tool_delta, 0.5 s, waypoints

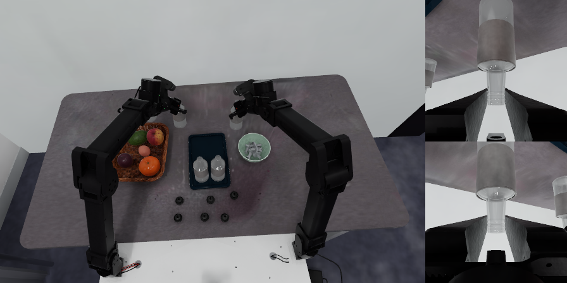R 89 752 618, -45 64 62, -82 -1 -58, 22. L -151 757 636, 39 65 65, -86 0 51, 22. Camera 920, -1 86 51, 100 1 0

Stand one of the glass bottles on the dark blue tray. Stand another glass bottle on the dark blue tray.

R534619449475496479478 L520386454522495519478
